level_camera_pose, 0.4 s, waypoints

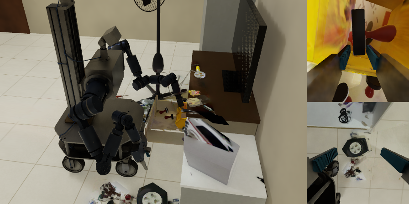R -37 1146 1076, 33 94 -4, -12 0 -99, 92. L 228 1250 1714, 29 96 -4, 8 -7 -99, 33. Camera 1605, 0 56 83, 100 0 0
R491787519533594496488500401092 L557812678529596496508493401033

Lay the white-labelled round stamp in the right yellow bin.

L557811678529595495508493401030
